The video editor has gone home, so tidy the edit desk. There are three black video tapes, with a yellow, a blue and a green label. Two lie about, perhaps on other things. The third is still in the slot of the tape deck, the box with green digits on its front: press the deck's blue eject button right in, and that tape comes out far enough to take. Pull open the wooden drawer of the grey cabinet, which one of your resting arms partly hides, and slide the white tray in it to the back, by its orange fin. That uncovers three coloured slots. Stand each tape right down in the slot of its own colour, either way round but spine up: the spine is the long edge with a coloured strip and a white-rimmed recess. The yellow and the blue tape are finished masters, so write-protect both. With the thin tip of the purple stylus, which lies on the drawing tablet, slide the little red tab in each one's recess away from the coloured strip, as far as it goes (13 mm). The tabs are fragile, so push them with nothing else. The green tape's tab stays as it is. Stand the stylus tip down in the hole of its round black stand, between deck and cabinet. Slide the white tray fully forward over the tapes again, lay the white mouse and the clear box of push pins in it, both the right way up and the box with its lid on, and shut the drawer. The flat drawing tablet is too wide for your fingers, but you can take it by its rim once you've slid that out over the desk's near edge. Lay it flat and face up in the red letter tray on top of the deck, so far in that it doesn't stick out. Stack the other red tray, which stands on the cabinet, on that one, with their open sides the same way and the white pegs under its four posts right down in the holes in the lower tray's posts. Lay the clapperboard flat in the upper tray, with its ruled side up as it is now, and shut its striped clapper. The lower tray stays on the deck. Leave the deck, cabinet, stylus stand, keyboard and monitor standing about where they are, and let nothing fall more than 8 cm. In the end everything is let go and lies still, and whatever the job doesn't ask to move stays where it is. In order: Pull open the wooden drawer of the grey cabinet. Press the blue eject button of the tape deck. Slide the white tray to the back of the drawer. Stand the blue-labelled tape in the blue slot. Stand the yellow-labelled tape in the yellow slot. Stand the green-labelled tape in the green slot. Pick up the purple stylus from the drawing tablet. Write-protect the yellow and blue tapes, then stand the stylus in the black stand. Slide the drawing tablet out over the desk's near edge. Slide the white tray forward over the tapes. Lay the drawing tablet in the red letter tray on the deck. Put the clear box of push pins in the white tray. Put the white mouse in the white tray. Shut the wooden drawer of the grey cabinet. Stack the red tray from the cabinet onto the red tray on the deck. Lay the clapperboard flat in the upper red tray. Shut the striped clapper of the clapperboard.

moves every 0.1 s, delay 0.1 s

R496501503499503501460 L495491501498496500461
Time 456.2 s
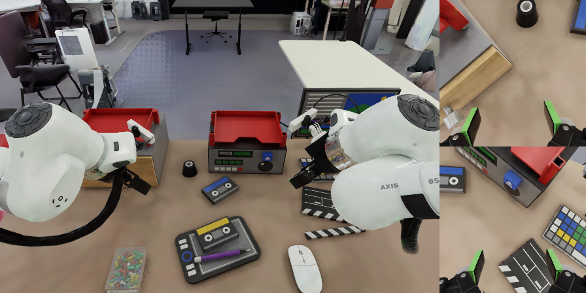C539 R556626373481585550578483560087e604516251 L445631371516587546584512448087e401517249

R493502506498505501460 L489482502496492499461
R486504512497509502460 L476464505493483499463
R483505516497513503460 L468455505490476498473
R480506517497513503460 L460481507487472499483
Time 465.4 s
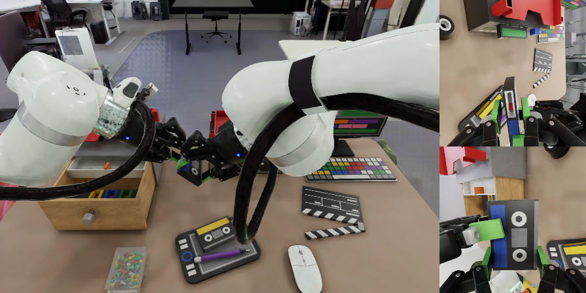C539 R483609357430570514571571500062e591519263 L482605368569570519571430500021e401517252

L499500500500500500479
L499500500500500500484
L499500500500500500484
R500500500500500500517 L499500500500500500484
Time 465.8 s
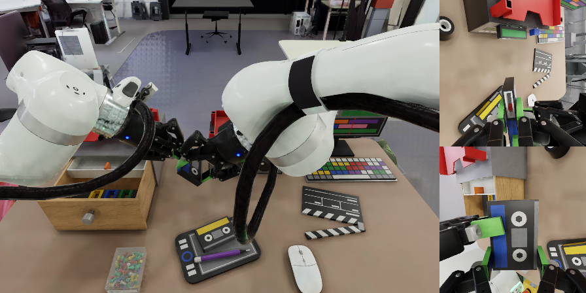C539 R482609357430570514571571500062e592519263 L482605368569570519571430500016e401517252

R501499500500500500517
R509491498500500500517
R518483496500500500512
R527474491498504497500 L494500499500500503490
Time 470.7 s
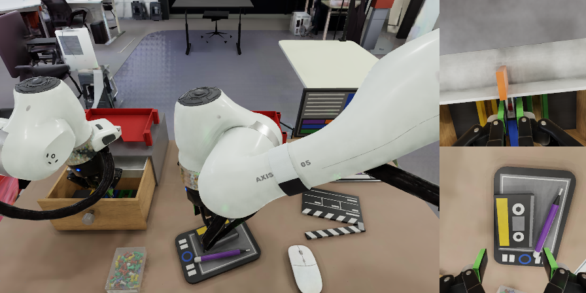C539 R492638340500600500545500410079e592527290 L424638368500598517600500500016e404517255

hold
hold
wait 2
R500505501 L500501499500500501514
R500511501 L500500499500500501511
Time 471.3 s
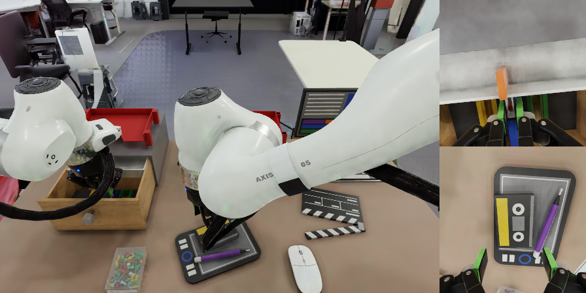C539 R493638340500600500545500410079e592528291 L424638368500598518600500500016e404517254

R498524503500501500500 L499491499500500500511
R497532503 L499481500
R497528503 L501459499
R498518503 L505445499499500499500
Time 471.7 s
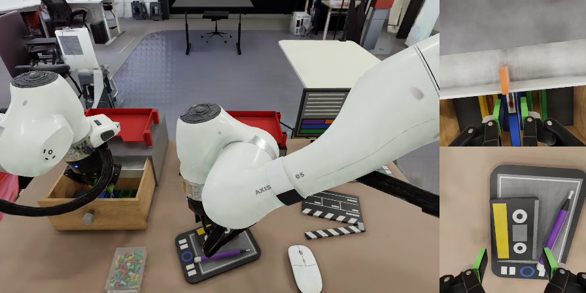C539 R492649340500600499544499410079e591530295 L424631368499598518600500500027e403517250

R499506502500500500460 L523446498499500490507
R498503500500500500460 L539458498499501482507
R499501501500500500460 L555472498500501475507
R499501501500500500460 L562474498500500472500
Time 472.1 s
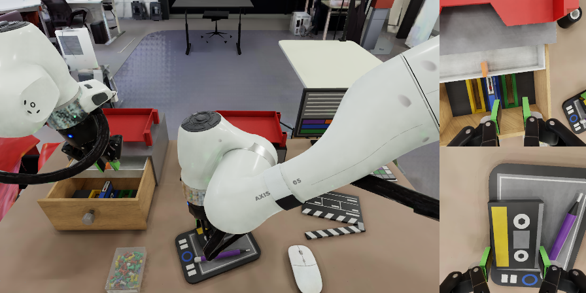C539 R492650341500600500544500410063e590532296 L439612368521596518598478501034e401517243

R499501501500500500460 L566475497500501470500
R499501501500500500460 L564476498501501471500
R499491501500500500460 L556478500501501475500
R499482500 L549481500501500478500
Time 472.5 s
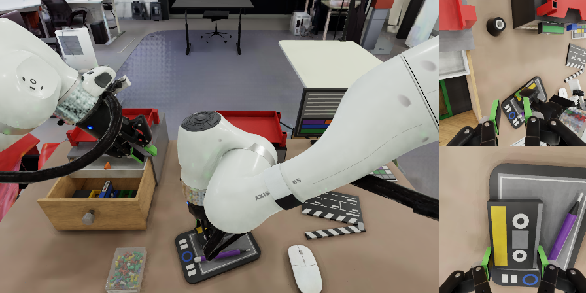C539 R492650341500600500544500410062e590531295 L465601366558580518581441501034e398517244

R499467502502496502490 L531487501500500485500
R500459503504492505490 L520492500500501491500
R498463508507484511490 L508495500500501496500
R496472511509476516490 L504497500
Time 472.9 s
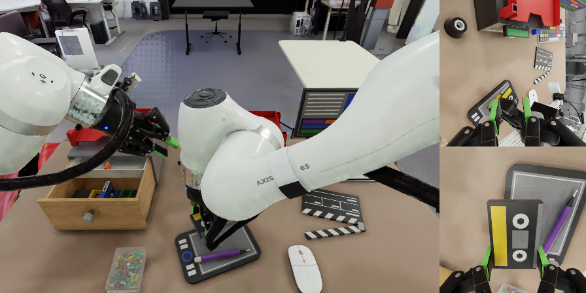C539 R490635343491599505556509418062e593526287 L474598366569570518571430501034e397517246

R494477513510474518490
R495475512510474518490
R493472511510474517490 L502498500
R494474512510474517490 L501498500
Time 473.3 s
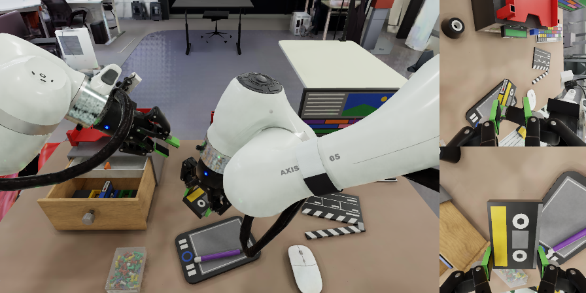C539 R487624349462592512577538449062e602523282 L474598366569570518571430501034e397517246

R493474512509474518490
R493474512509473519490
R494477510509476516490
R493479508508480514490
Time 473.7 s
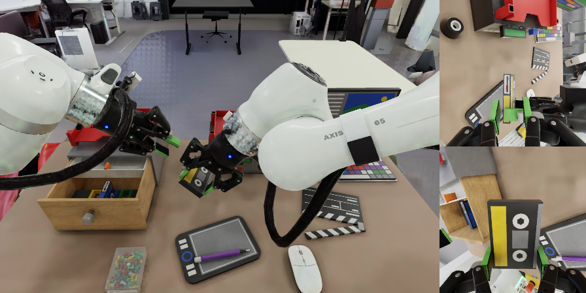C539 R484613355437577505576563486062e618530294 L474598366569570518571429501034e397517246

R495485505506487509490
R497491503503492506490
R498497500501496502490
R499498500
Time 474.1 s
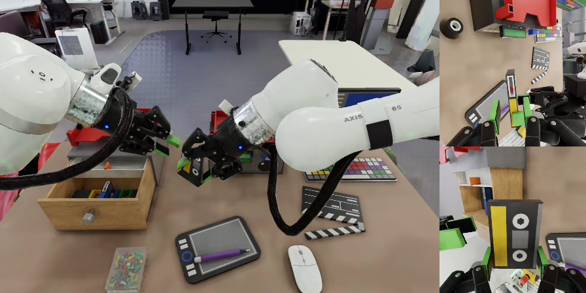C539 R483609357429570500570571500062e627538303 L474598366569570518571429501034e397517246

hold
hold
hold
L504504501
L508507501
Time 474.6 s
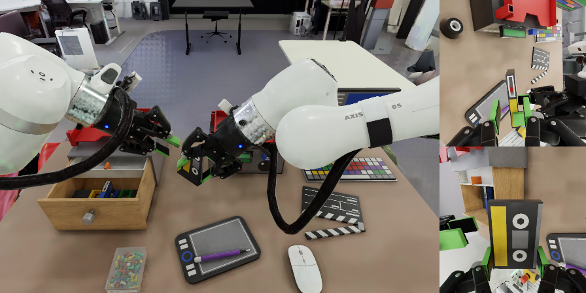C539 R482609357429570499570571500062e627538303 L475598366569570518571429501034e397517247

L515514504499501501500
L519518506499502502500
L516515506
L511510504
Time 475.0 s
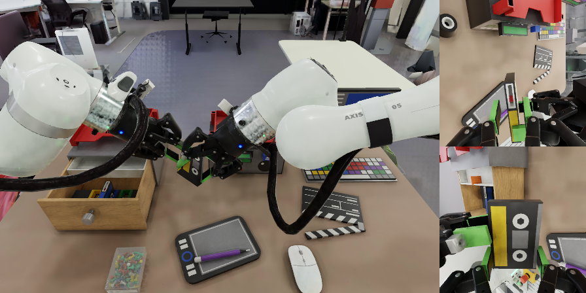C539 R482609356429570499570571500062e627538303 L482605368568571515572431500034e400517252

L504502501500500500466
L501501500500500500466
L500500501500500500469
L499500500500500500478
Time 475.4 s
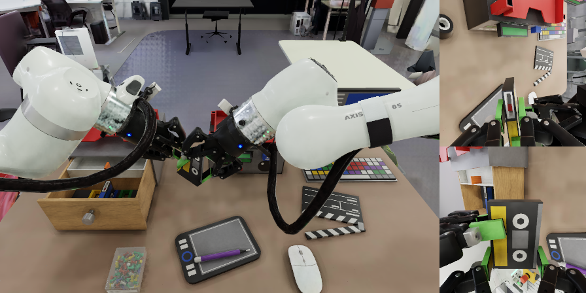C539 R482609357429571499571571500062e627538303 L483605368569571515572431500016e401517254

L499500500500500500484
L499500500500500500484
R500500500500500499517 L499500500500500500484
R500500500500500499517
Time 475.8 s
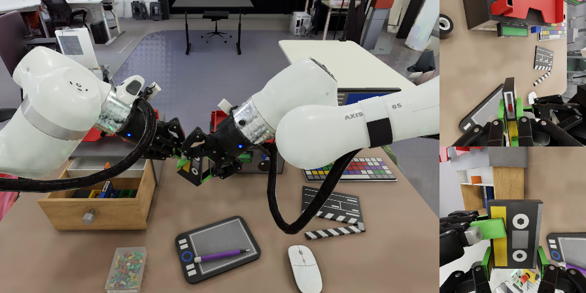C539 R482609356429571499571571500062e628538302 L483605368569571515572430500016e401517254

R509491500500500500517
R517483500500500500512
R536476497502495498500 L494499499500500502490
R546473493504490497500 L487500499500500504490
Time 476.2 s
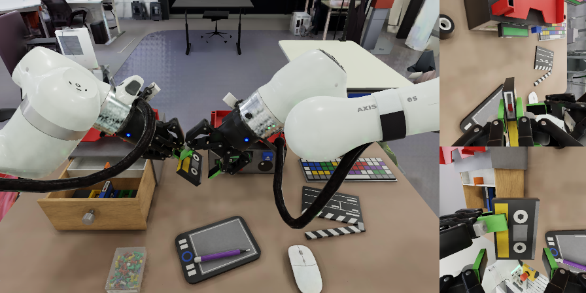C539 R489603357430572499572570503079e634538299 L482605368568572515572431500016e401517253

R554484487507480494500 L469500499500500510490
R556499481511472491500 L457501498500500514490
R554506479511469490500 L442500498500499519490
R553503481512470490500 L437500497500499521490
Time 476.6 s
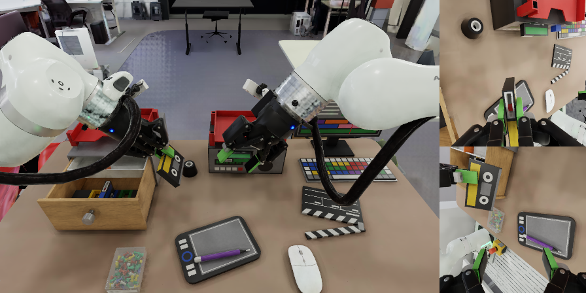C539 R512600350442581487571558540079e649542292 L465606369554583516584446499016e399517249

R556503482512470489500 L433501497500499522490
R555503482512470490500 L435501498500499521490
R554503481512470490500 L435501498500499521490
R555504481513470490500 L435500498500499522490
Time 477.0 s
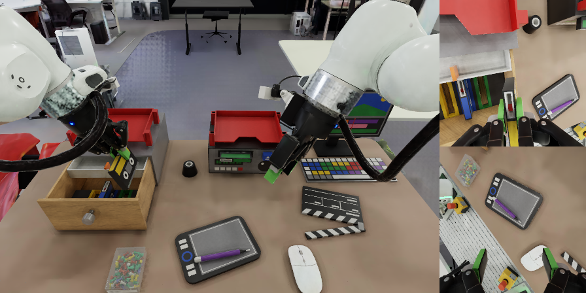C539 R535602342464591481552536578079e658546286 L436607368525595517597475500016e398517243

R555504481513470490500 L442499499500499519490
R555504482512470490500 L450500499501500516490
R554504483512470490500 L468501500501500511490
R553504483513471490500 L480500499500500507490
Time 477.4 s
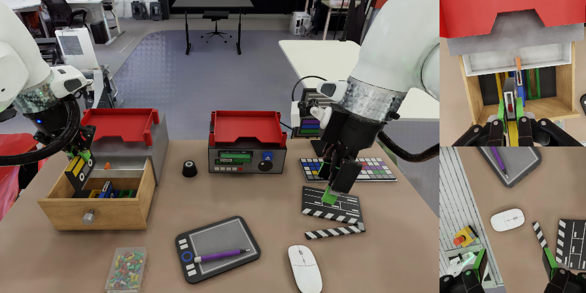C539 R559603335486598488514514598079e667551278 L415607368502598517600498500016e399517240

R545504484511475492500 L494499500
R539503487509479494500 L498499500
R524502492505486496500
R514502494503492497500
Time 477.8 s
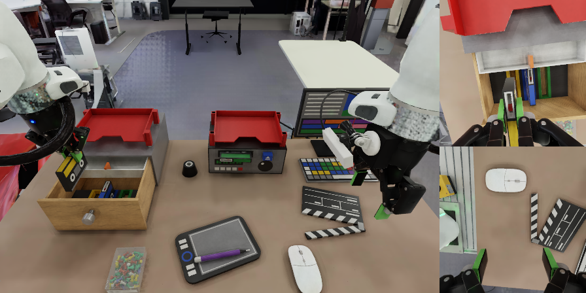C539 R575604330499600499485501599079e674557270 L413607368500599517600500500016e400518240

R504501498501496499500
hold
hold
hold
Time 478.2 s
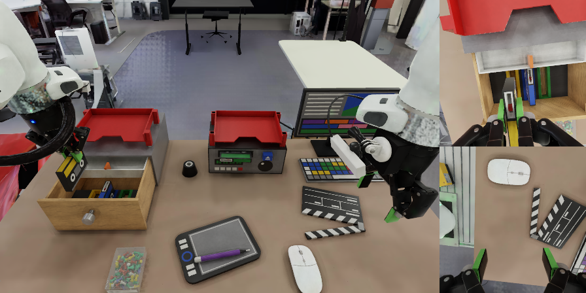C539 R576604329500600500482500598079e676559269 L413607368500599517600500500016e400518240

hold
hold
L500507501
L500514502500499501490
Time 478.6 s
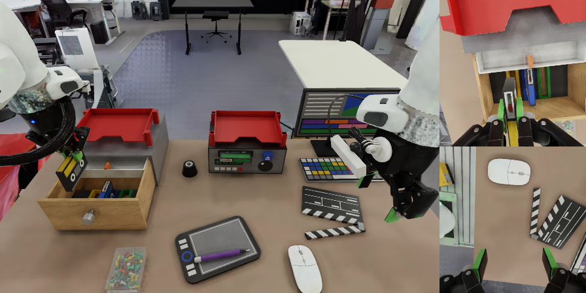C539 R576604329500600500481500598079e676559269 L413607368500599517600500500016e400517241

L501529502
L501538502
L500543500
L499541501
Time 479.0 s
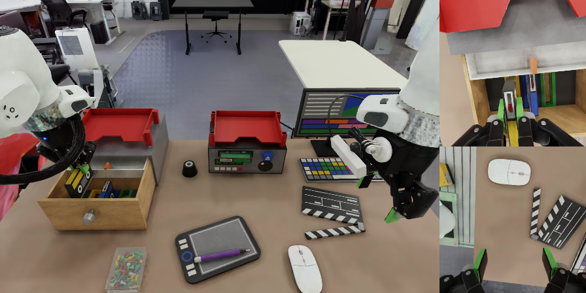C539 R576604329500600500481500598079e676559269 L414622368499599516600501501016e401517245

L499528500
L499516501
L499507500
L499508500
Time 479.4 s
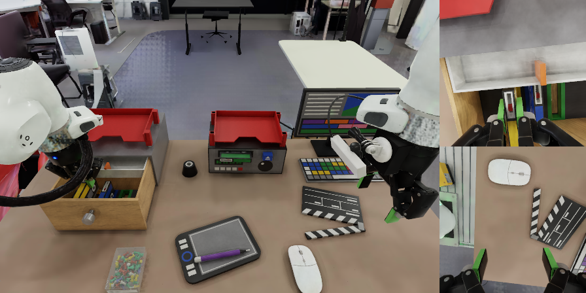C539 R576604329500600500481500598079e676559269 L414630368499599517600501501016e401517250

L499510500
L499510500
L499510500
L499511500
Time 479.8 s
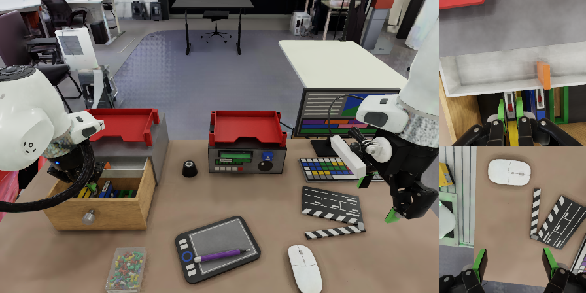C539 R576604329500600500481500598079e676559269 L413634368499599517600501501016e402517252

L500513499
L500511500
L500506500
hold
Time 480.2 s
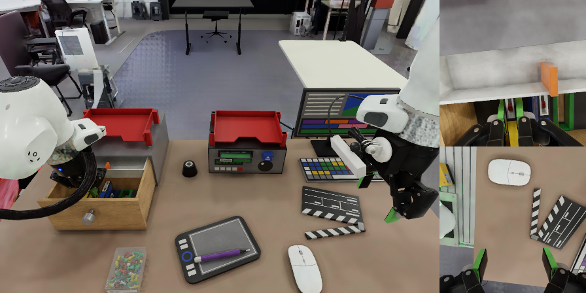C539 R576604329500600500481500598079e676559269 L414638368499599517600501501016e402517254

hold
hold
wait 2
L500501499501500500514
L500500499501500500511
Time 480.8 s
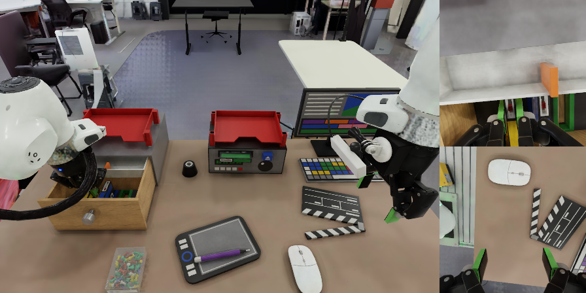C539 R576604329500600500481500598079e676559269 L414638368499598517600501501016e402517254

L500491499500500500511
L499480500
L500458499499501501500
L501446498498503502500
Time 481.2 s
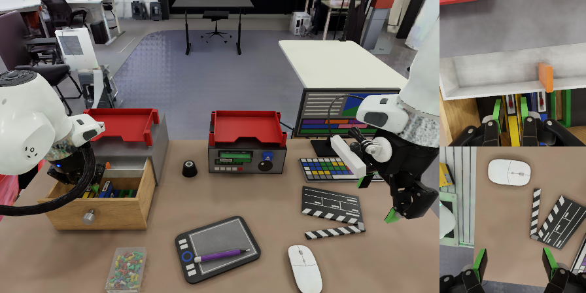C539 R576604329500600500481500598079e676559269 L413631368498598518600502500027e402517251

L509453498494512513505
L516471499489521522505
L526490503485527530500
L525494505484531534500
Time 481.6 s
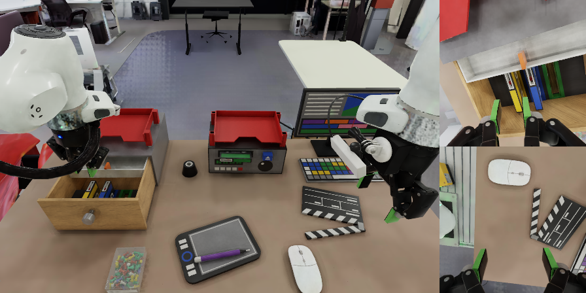C539 R576604329500600500481500598079e676559269 L420617367474596508591527470032e405517252

L524494505484532536500
L526493503484532536500
L525493504483532535500
L526494505483533534500
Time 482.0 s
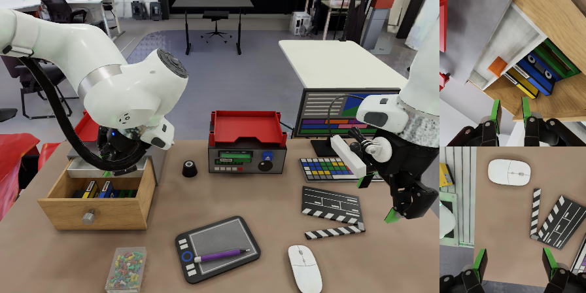C539 R576604329500600500481500598079e676559269 L430615369432572512540551424032e413520268

L527494505482534532500
L527494505480534531500
L529495505478534529500
L530497505477535527500
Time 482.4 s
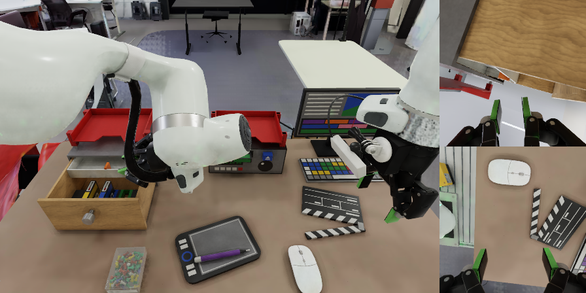C539 R576604329500600500481500598079e676559269 L443614371417543536474528408032e422524277

L531498505475535526500
L532498506474534526500
L537502509476532528500
L540505510478531530500
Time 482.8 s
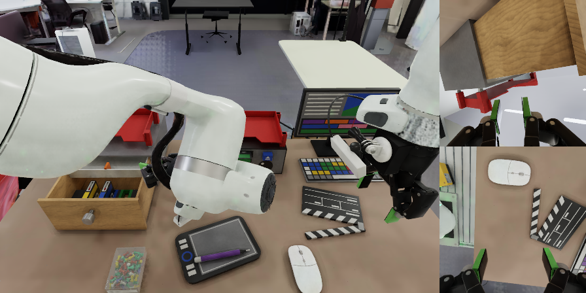C539 R576604329500600500481500598079e676559269 L459614373429530564430475434032e426525278

L546512512481529534500
L549514516483527537500
L555517519488526540500
L558518521491526541500
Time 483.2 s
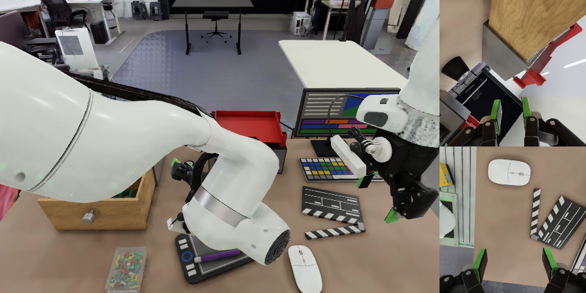C539 R576604329500600500481500598079e676559269 L480621379449515585439424477032e433531283

L556518520493525539500
L553517520493524537500
L543512518494519530500
L534510514496515524500
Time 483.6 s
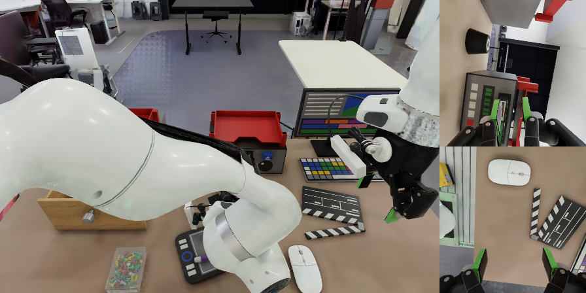C539 R576604329500600500481500598079e676559269 L503629386477504597484401501032e441539290

L522506509497510516500
L514503505498506509500
L504499503499502504500
L501498502
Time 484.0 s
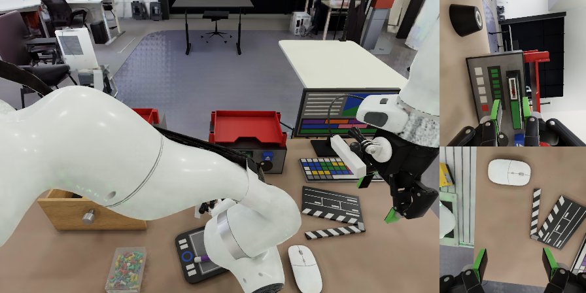C539 R576604329500600500481500598079e676559269 L510631388487505599500400505032e442541292

L499498501
L499498501
L499498501
L500498501
hold
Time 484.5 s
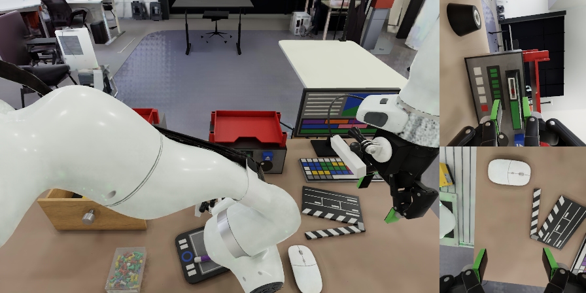C539 R576604329500600500481500598079e676559269 L510631388486505599500400505032e442541292

hold
hold
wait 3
L499500510
L498500520
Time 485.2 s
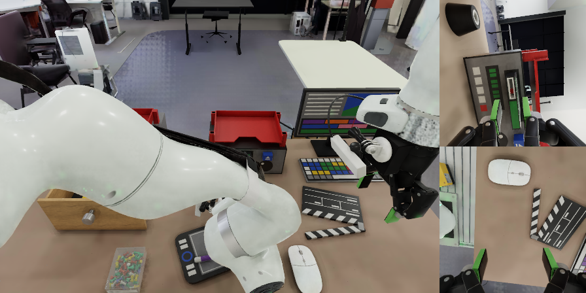C539 R576604329500600500481500598079e676559269 L510631389486504599500400505032e442541292

L498501528501501500500
L499503527
L501503515501500500468
L502501504500500499468
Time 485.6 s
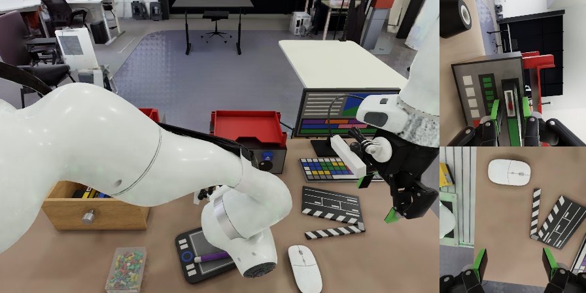C539 R576604329500600500481500598079e676559269 L509631399487504599500400504029e442543295

L502500498500500500471
L500500499500500500481
L499501500500500500484
L499501500500500500484
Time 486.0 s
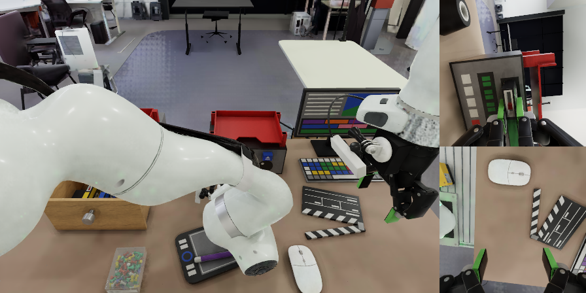C539 R576604329500600500481500598079e676559269 L509631399487504599500400504016e442543294

L499501492500500500484
L499501484
L499498469
L499495461
L481484463503496484490
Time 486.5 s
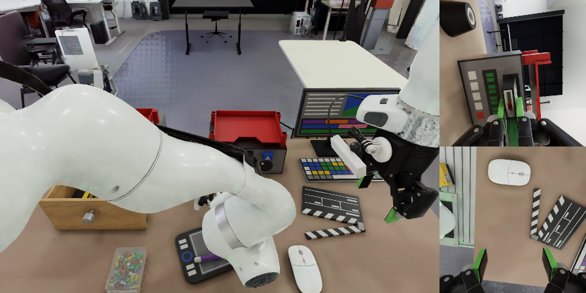C539 R576604329500600500481500598079e676559269 L509631388487504599500400504016e441539290

L463473471508492468490
L447471479509489460490
L445474481510489455490
L449476484511487455490
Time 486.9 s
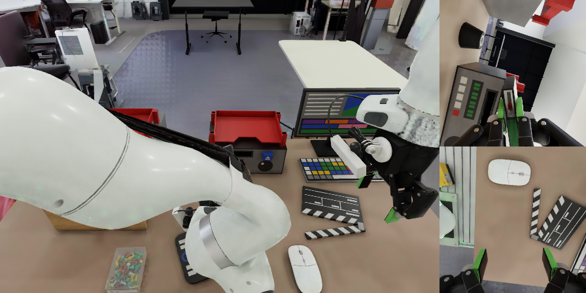C539 R576604329500600500481500598079e676559269 L490620379474503597445417488016e434530281

L454478485510485455490
L464483489509482456490
L468486492508480458490
L477491497507476459490
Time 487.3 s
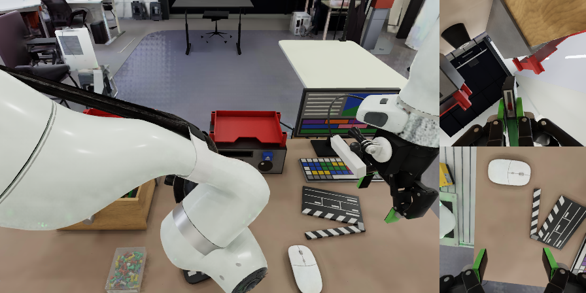C539 R576604329500600500481500598079e676559269 L473612374454513588414471459016e426524272

L484494500506473460490
L492496503504471461490
L494499504503470461490
R492504500 L494499503503470461490
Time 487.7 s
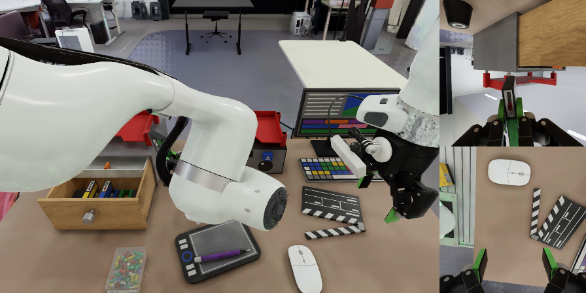C539 R576604329500600500481500598079e675558270 L467610374437541565438523425016e423522271

R484507500 L493497502504469462490
R463517500 L492497499505468464490
R449524500 L492497498505467465490
R438530500501500500460 L491497497506466467490
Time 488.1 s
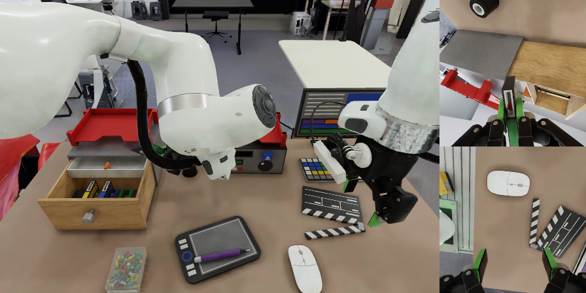C539 R563610329500600500481500598079e669553276 L464610375443572539501548412016e419521270

R436529501501500500460 L489495495507465468490
R436528502500500500460 L488495492507463470490
R436529503500500500462 L488496490507462471490
R436529502500500500472 L487496490507460472490
